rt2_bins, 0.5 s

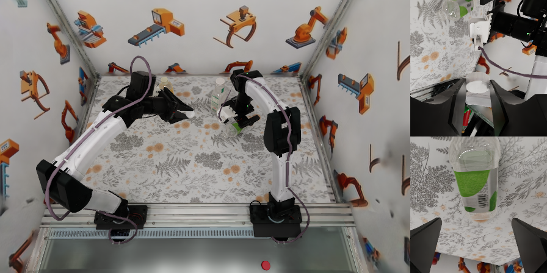R 411 -203 95, -5 6 -100, 84 54 -1, 94. L 301 39 289, 45 -66 -60, 38 -46 80, 31. Camera -168 -19 944, 49 -1 -87, -1 -100 1

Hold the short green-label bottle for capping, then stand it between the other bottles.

0 127 130 101 128 129 142 35 128 128 128 128 128 128 201
